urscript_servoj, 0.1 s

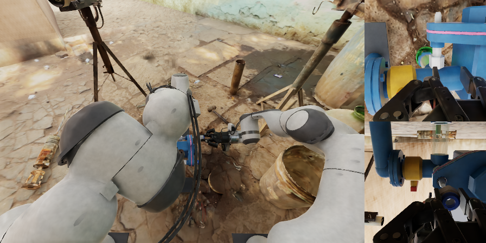R joints -28 70 21 -93 63 101 -157, 554 -133 169, -3 100 -1, -100 -3 -1, 30. L joints -65 50 47 -94 -44 115 -96, 552 2 242, -19 -1 -98, -98 -4 19, 36. Camera 60 -12 919, 64 1 -76, 1 -100 -1
servoj([-0.4929, 1.2180, 0.3673, -1.6270, 1.0952, 1.7551, -2.7390]) # right
rq_move(168) # right
servoj([-1.1370, 0.8757, 0.8199, -1.6461, -0.7642, 1.9990, -1.6739]) # left
rq_move(151) # left

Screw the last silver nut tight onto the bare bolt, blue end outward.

rq_move(255) # right
servoj([-1.1080, 0.9190, 0.7959, -1.6205, -0.7848, 2.0197, -1.6593]) # left
rq_move(150) # left
